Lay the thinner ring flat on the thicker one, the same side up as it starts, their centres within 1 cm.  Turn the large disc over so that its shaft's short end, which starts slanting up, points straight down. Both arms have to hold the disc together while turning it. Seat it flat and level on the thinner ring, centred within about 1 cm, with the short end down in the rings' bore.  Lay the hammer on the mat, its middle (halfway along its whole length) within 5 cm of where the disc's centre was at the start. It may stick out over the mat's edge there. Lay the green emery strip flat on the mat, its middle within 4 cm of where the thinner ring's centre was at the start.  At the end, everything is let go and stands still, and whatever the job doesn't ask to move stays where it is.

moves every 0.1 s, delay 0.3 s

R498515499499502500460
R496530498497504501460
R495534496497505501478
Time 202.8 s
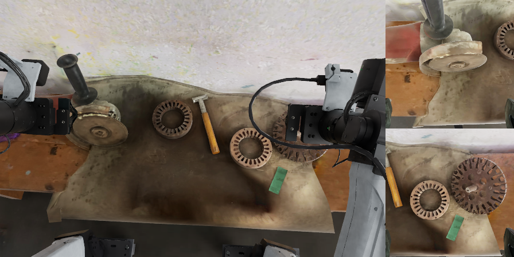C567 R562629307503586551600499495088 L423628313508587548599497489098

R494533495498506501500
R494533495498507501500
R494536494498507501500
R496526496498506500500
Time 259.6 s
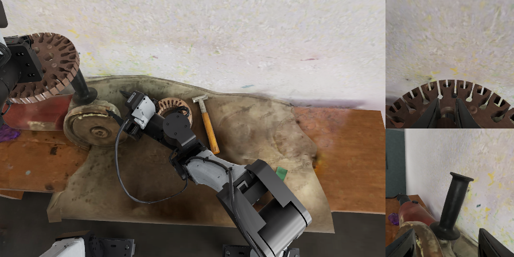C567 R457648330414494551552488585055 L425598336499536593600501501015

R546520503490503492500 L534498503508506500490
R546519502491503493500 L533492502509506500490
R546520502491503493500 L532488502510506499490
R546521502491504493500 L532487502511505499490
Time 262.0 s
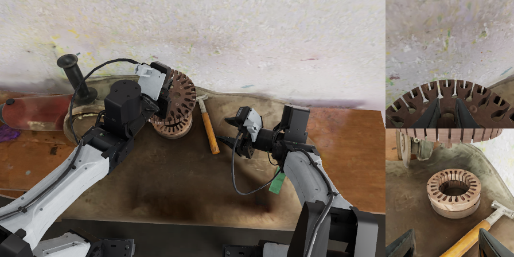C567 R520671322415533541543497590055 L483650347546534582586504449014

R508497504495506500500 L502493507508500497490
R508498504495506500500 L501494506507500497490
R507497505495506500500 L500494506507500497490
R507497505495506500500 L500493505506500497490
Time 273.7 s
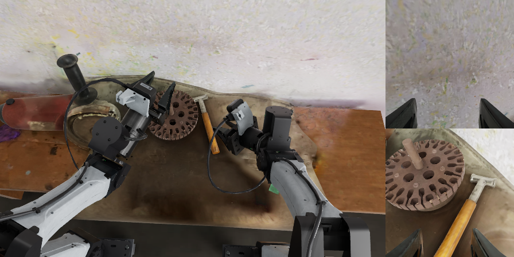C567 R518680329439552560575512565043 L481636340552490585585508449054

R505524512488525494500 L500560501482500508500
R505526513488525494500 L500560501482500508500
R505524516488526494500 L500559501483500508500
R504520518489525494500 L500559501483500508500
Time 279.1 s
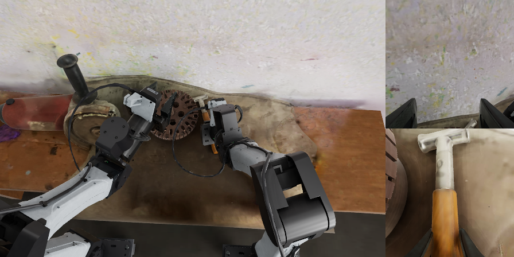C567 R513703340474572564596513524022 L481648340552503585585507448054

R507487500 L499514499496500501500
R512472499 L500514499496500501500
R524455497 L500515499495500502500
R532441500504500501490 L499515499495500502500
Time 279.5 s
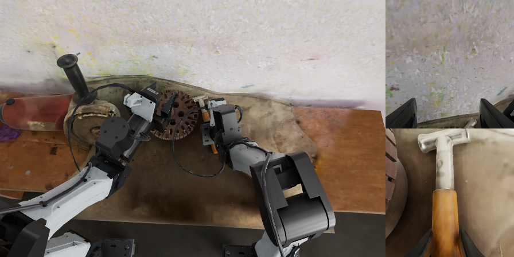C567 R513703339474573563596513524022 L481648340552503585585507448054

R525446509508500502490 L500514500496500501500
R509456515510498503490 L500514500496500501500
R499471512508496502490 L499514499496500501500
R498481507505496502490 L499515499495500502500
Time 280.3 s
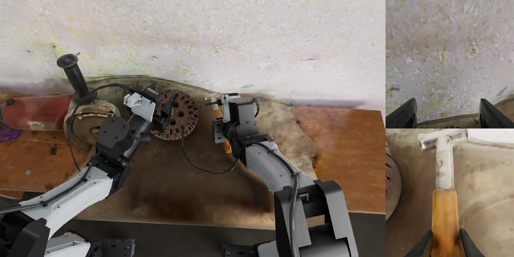C567 R522693336477576561597512522022 L481648340552504585585507448054

R500481508506498501490 L499514499496500501500
R500481508506498502490 L499514499496500501500
R500481508506498502490 L500514499495500502500
R500481508506498502490 L500514499495500502500
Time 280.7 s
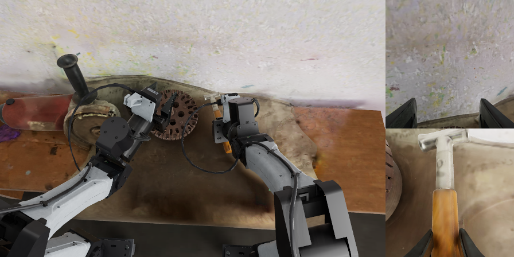C567 R522693336476576561597513522022 L481648340552503585585507448054

R500481508506499502490 L500514499496500501500
R500481508506499501490 L499512500496500501500
R500481508506499501490 L499513499496500501500
R500481508506499501490 L500513499496500501500
R501481508506499501490 L500513499496500501500
R501481508506499501490 L499513499496500501500
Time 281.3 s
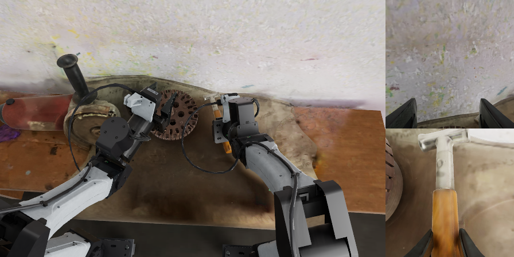C567 R522693336476576561597513522022 L481648340552503585585507448054

R500481508505499501490 L499513499496500501500
R500482508505499502490 L500513499496500501500
R500482508505499502490 L500514499496500501500
R500483507505499501490 L499514500496500501500
R500483507505499501490 L499514500496500501500
R501483507505499501490 L499514499495500502500
R501483507505499501490 L499514499495500502500
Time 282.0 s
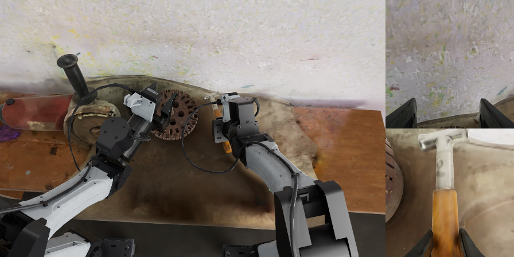C567 R521692337476576561597512523022 L481648340552503585585507448054

R515483504505500502490 L499514499496500501500
R530482500505501502490 L499512499496500501500
R532483498505501501490 L499513499496500501500
R533490491503500500490 L500513500496500501500
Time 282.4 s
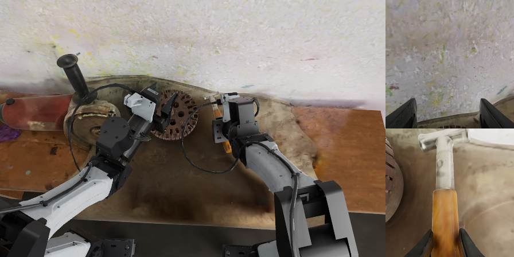C567 R524691337476575562597513522022 L481648340552504585585507448054

R534497486 L500513500496500501500
R537499485500498501490 L499513500496500501500
R538497486502498501490 L499513499496500501500
R536495486503497501490 L500513499496500501500
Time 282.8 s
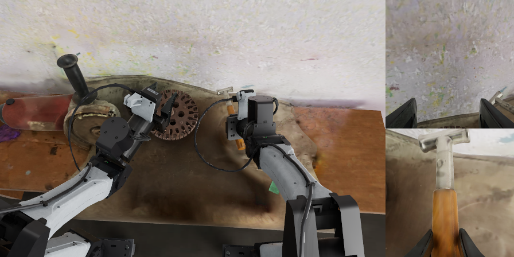C567 R537688336479573565598512517022 L481648340552503585585507448054

R534496485502497501490 L499513500496500501500
R534496485502497501490 L499513500496500501500
R533496486502496501490 L499513500496500501500
R532496486503496501490 L499513500496500501500
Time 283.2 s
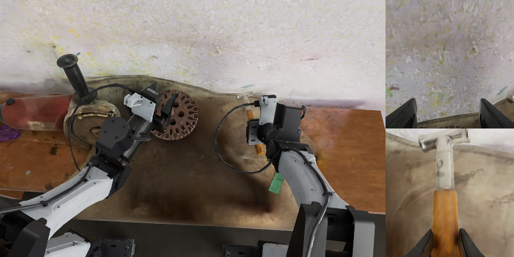C567 R551688332482573565598512514022 L481648340552503585585507448054

R532495487503496501490 L499513500496500501500
R533493489504496501490 L499513499496500501500
R533492491504496501490 L499510499497500501500
R534493494505496501490 L499506500
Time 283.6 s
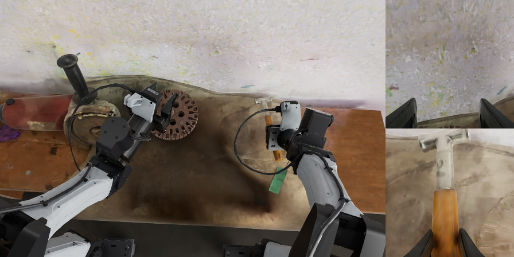C567 R564689327483574565599513511022 L481649340552504585585507447054

R535497496505496501490 L500505500
R528499497504496501490 L499505500
R517508499504495502490 L500505500
R509512502505494502490 L500504500
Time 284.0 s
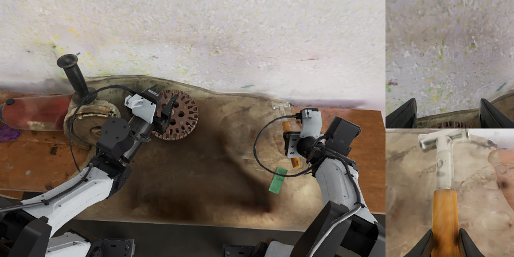C567 R577690323485574566599513508022 L481650340552505585585507447055

R505513502504495502490 L499504500
R501514500503496502490 L499504500
R497514499503496503490 L500504500
R495515497502497504490 L500504500
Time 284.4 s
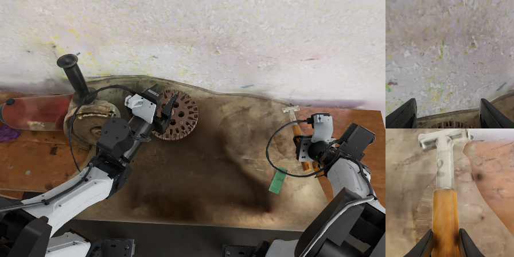C567 R582694323485573566599512510022 L481650340552505585585507447055

R493515494500497504490 L499504500
R493513494500497504490 L499504500
R494511496501497504490 L500504500
R494510496501498504490 L500504500
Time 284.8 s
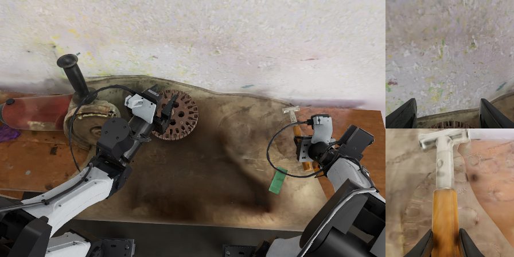C567 R583697324484573567599511511022 L481650340553505585585507447055

R494512495501498504490 L499504500
R494512495501498504490 L499504500
R493512494500498504490 L500504500
R493509494500498505490 L499504500
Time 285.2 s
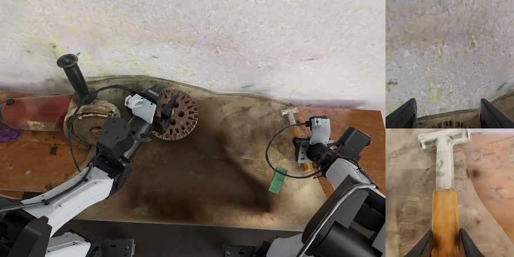C567 R583699324485572568599510512022 L481650340553505585585507447055

R494506494500498504490 L499504500
R494506494500498504490 L500504500
R494506494500498504490 L499504500
R494506494500498504490 L499504500
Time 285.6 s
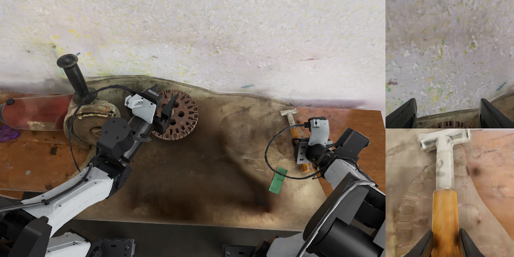C567 R583700324484572568599510512022 L481650340553505585585507447055

R494506494500498504490 L500504500
R494506494500498504490 L499504500
R494506494500498504490 L499504500
R495506495500498503490 L500504500
R496505496 L499504500
R497504497 L499504500
R498503498 L500504500
R499503498 L499504500
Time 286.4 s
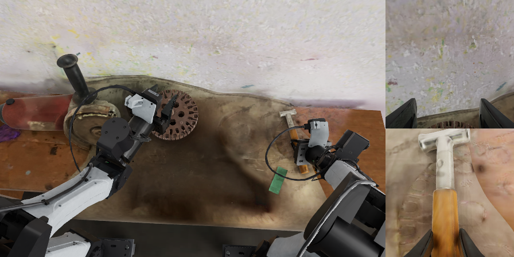C567 R582701323481571568598513513022 L481650340553505585585507447055

R498503498 L499504500
R499503498 L499504500
R499503498 L500504500
R498503498 L500504500
R498503498 L499504500
R498503498 L499504500
R499503498 L500503500
R498503498 L500503500
R499503498 L500503500
R499503498 L500503500
R499503498 L500503500
R499503498 L500503500
R499503498499500501535 L500503500
R499503498499500501535 L500502500
R499503498499500501525
R500502498
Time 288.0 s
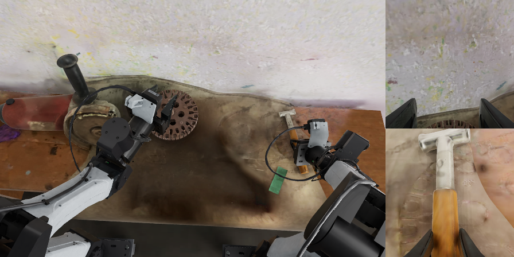C567 R581701323481571568598513514030 L481651340552506585585507447055

R500502498
R501502498
R504492503502501498500
R508482507505501496500
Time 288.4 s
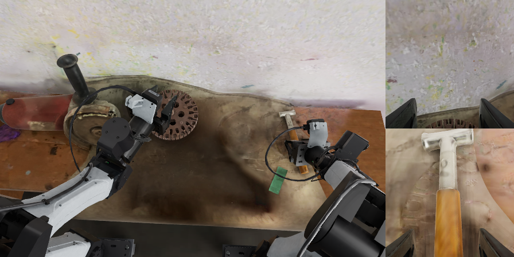C567 R581701323480570568598514515055 L481651340552507585585507447055

R510467511508501494500
R513452514511501491500
R508446501507505491500
R501448486501508493500
R495463475495514494500
R492479469490519495500
R487496464485522497500
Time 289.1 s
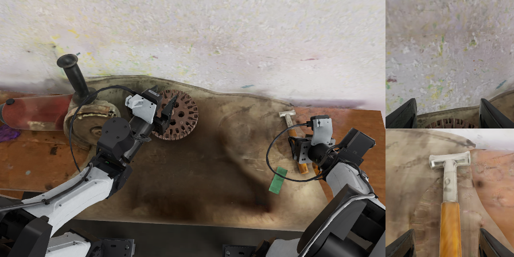C567 R581687321486568572599507513055 L481651340552507585585507447055

R487503462484524497500
R489503463484526496500
R491503462484527495500
R493503465486527495500
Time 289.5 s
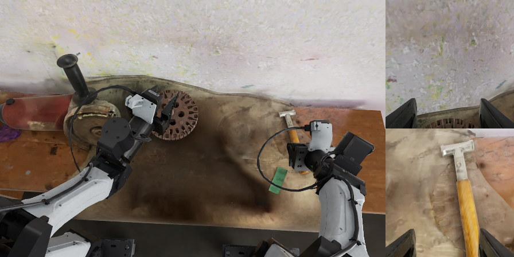C567 R574685311495577564600507499055 L481651340552507585585507447055

R497503469488525494500
R500503473490522494500
R505501482494517495500
R505500485496515495500
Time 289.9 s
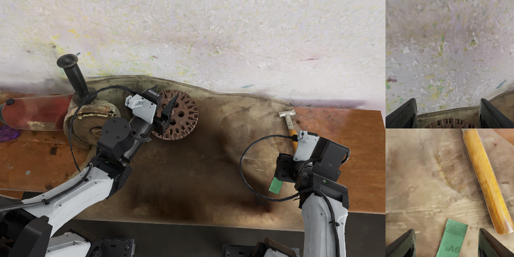C567 R566687299508587548597503478055 L481651340552507585585507447055

R503501486496513495500
R500501485495512496500
R502500487496511496500
R503499489497510496500
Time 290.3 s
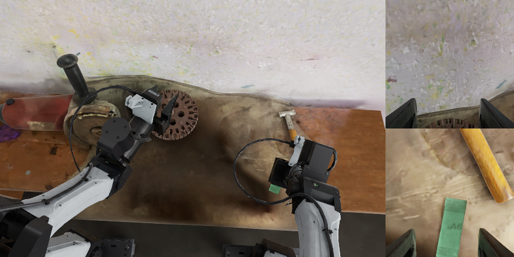C567 R565688295513590542595501468055 L481651340552507585585507447055

R503498490498509495500
R502499490498509495500
R502499490498508495500
R504499492499507496500
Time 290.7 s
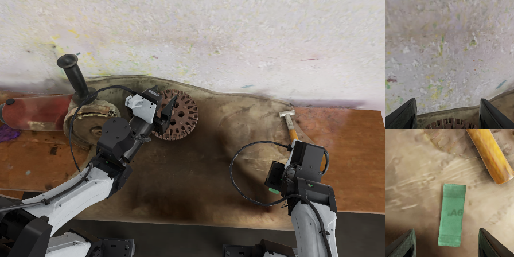C567 R563689291516592536592498462055 L481651340552507585585507447055

R505498494499506496500
R505497496500504496500
R505497496500504496500
R505496497500503496500
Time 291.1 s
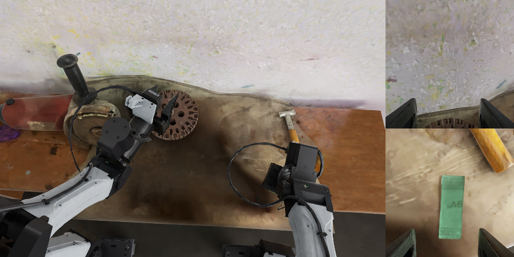C567 R563690290518592534591497459055 L481651340552507585585507447055

R504496497500503496500
R504496497500503496500
R504496498500503496500
R505496498500502496500
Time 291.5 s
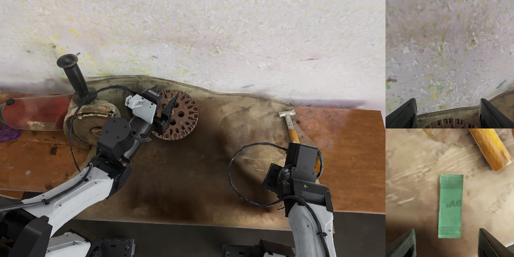C567 R563690289518593533591497458055 L481651340552507585585507447055

R505496498500502496500
R505496498500502496500
R505496498500502496500
R505496498500502496500
R505496498500502496500
R504496499501502496500
R503496500501502497500
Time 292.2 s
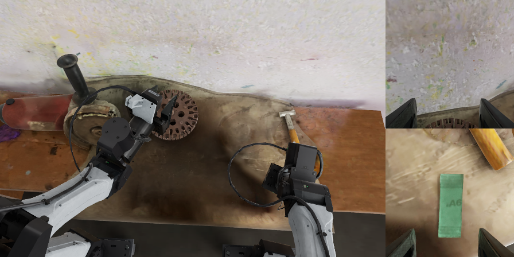C567 R563690289519593533590497457055 L481651340552507585585507447055

R502497500
R501498500
hold
hold
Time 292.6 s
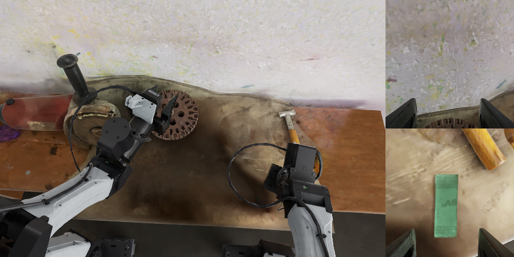C567 R564689289522592532590494456055 L481651340552507585585507447055

hold
R499512500501502498500
R497523501502504496500
R498525498500504496500
R502525498498504497500
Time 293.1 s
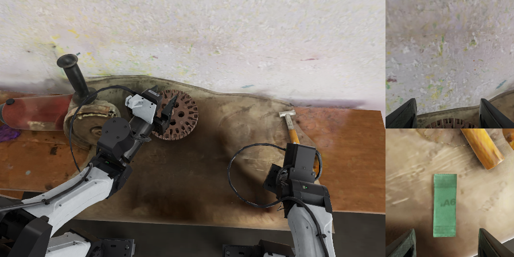C567 R563690289523591534590494456055 L481651340552507585585507447055

R506522502499504498500
R505518501499503499500
R504515499
R504512501
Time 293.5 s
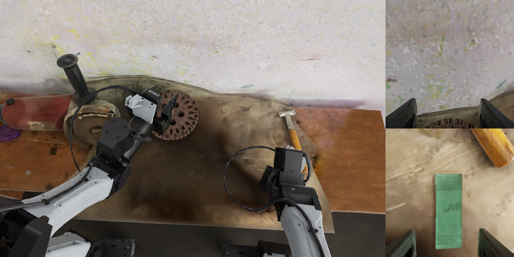C567 R563697290527590534588491454055 L481651340552507585585507447055

R505513501
R505513500
R505511499
R505510499
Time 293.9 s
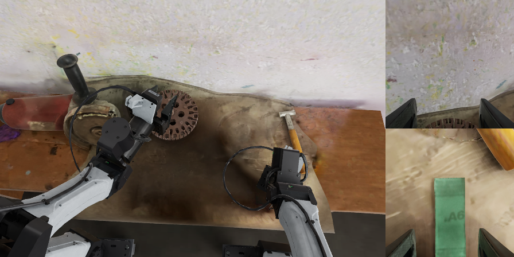C567 R564701291527590534588491453055 L481651340552507585585507447055

R505511499
R505510499
R503509496
R502508495498500500500
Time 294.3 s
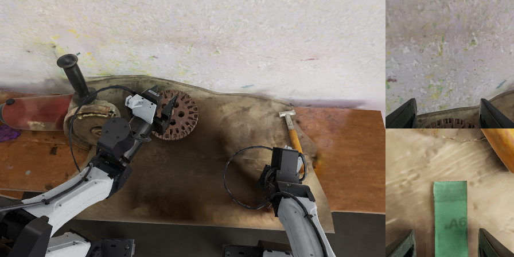C567 R564703292527590533588491453055 L481651340552507585585507447055

R502507495
R502507495
R502506495
R502506495
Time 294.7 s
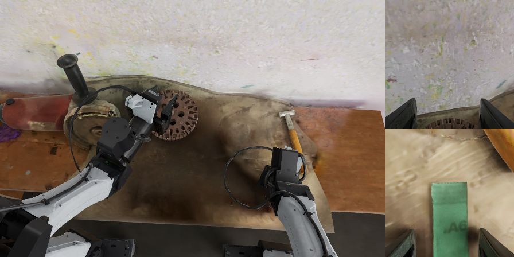C567 R564704292527590533587491452055 L481651340552507585585507447055

R502506495
R502506495
R502507495
R502506495
R501506494497499500500
R501506494497499500500
R501506494498500503500
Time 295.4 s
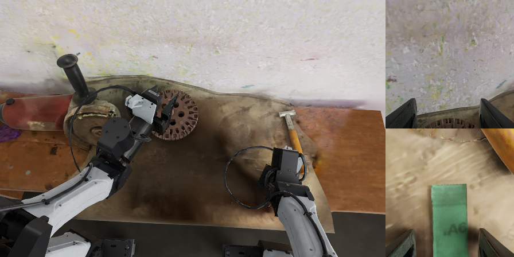C567 R565704293528590534587491452055 L481651340552507585585507447055

R500506494500500506500
R500506494499500505500
R498506494499499504500
R497506495498499503500
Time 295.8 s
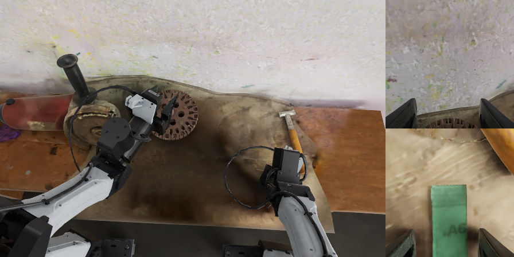C567 R565704292526590535587493452055 L481651340552507585585507447055

R497507495498499503500
R497506495498500502500
R498506495498500502500
R498506495498500502500
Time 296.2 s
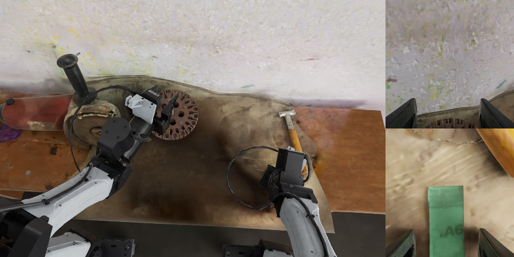C567 R565704292525590535588494452055 L481651340552507585585507447055

R497507495498499503500
R497506495497500501500
R497506494496500499500
R497506495496500499460
R499506494497500500460
R496506496498500502467
R495506496498500502472
R495506496498499502472
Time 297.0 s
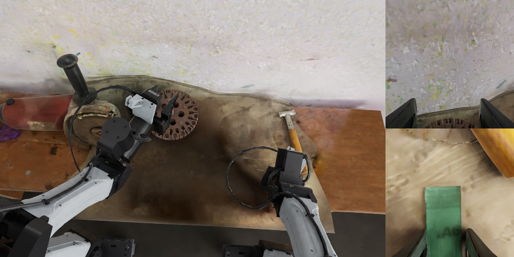C567 R567704292528590534587491452029 L481651340552507585585507447055

R495506496498499503472
R494491496498499503490
R494476496498499503490
R495456500
R498439512505500501490
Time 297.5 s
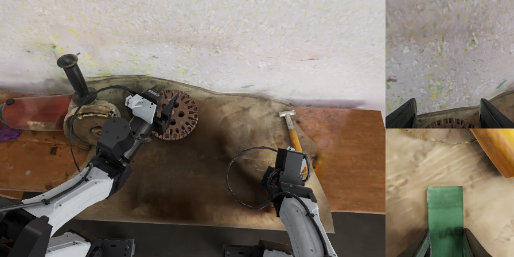C567 R566704291528590533587491452029 L481651340552507585585507447055

R499448520509500500490
R499468518508500500490
R498487509504500501490
R497490507503500501490
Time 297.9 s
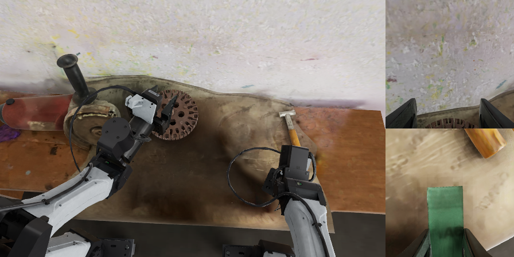C567 R566691289526592529587490453029 L481651340552507585585507447055

R498490508504500501490
R498490508504500501490
R498490508504500501490
R498490508504500501490
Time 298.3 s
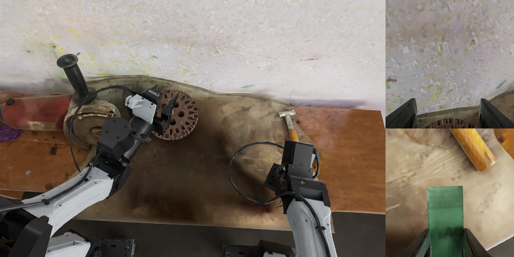C567 R566690289526592530587490452029 L481651340552507585585507447055

R497490508504499501490
R498490508503499501490
R498492506
R498495504
R498496503
R498496503
R498496503
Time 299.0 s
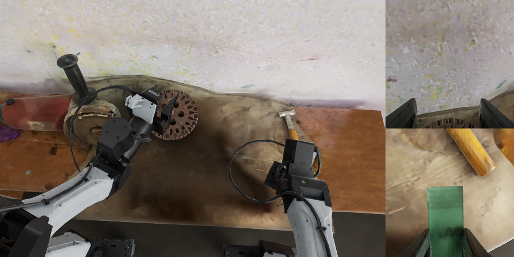C567 R566689290526591531587491452029 L481651340552507585585507447055

R498496503
R498496503
R498497503
R499498502
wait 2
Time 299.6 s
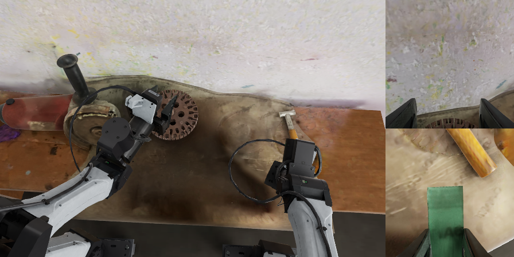C567 R565688291526591532588492453029 L481651340552507585585507447055

hold
R490502512501499500490
R481503524502498501490
R483504523
R485504525502500501490
R483504529503500500490
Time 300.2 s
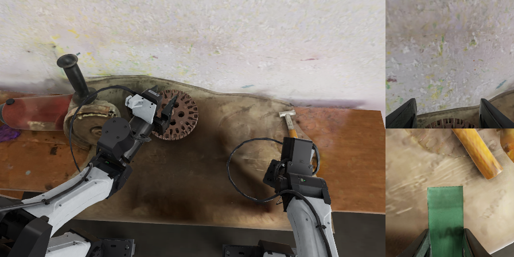C567 R561689295523592533590494457029 L481651340552507585585507447055

R480504532503499500490
R479506532502499500490
R480508533502500500490
R484508528502500500490
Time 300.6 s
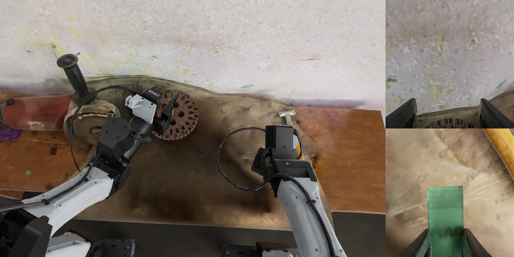C567 R554690305519591536592496460029 L481651340552507585585507447055

R488515521
R490521518502501500490
R494525512
R500527503
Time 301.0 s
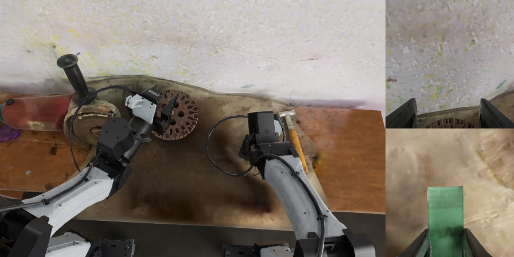C567 R548693314517591538593498462029 L481651340552507585585507447055

R503524496
R504525490496501498490
R504524489496501498490
R504522490497501498490
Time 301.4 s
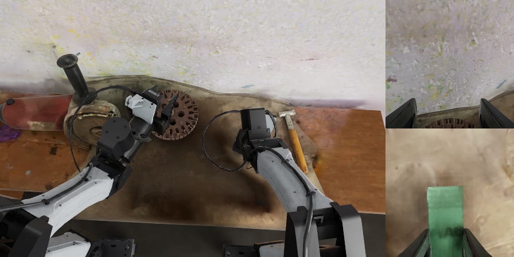C567 R546698320516589542593501463029 L481651340552507585585507447055

R504519489497501498522
R504516489496501498522
R504513490497501498518
R504512490497501498500
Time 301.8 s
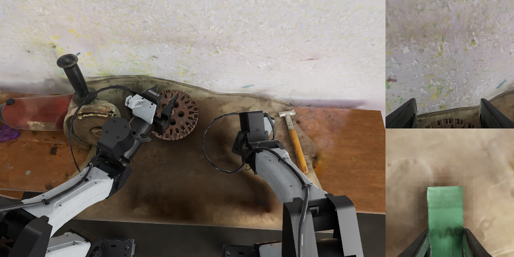C567 R546701319516589542593501463031 L481651340552507585585507447055

R504512490497501498500
R504512490497501498500
R503502496500501498500
R502493502504501499500
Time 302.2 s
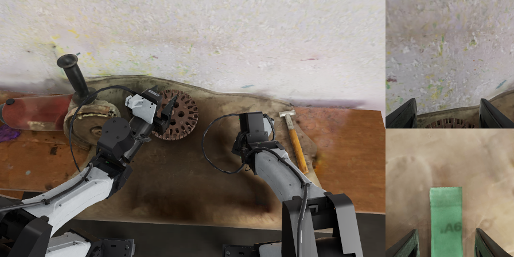C567 R546701319516589542593501463049 L481651340552507585585507447055

R502479506508501500500
R501465510511501500500
R502452496506501499500
R503447481498501498500
R503442473496501498500
R503440474496501498500
R503460486
